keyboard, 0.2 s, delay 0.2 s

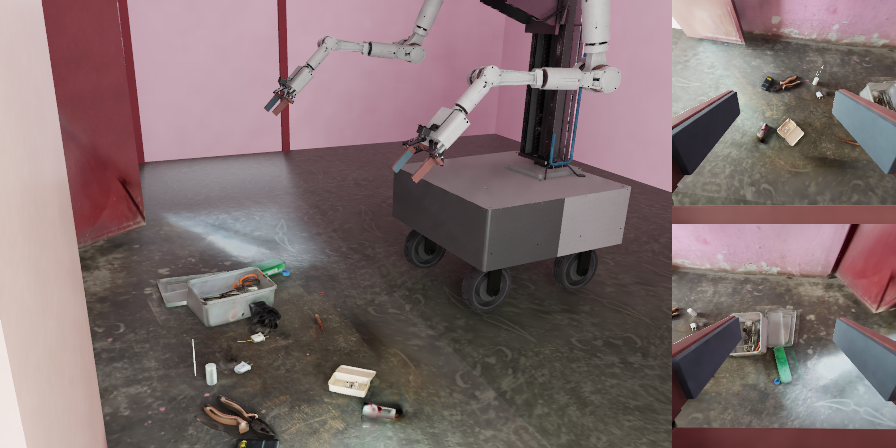R -226 354 2084, -66 70 -29, -41 0 91, 78. L 157 381 1376, -66 69 -30, -45 -4 89, 78. Base. Camera 955, 0 34 94, 100 0 0

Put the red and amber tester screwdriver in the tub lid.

B 9 4 0.9
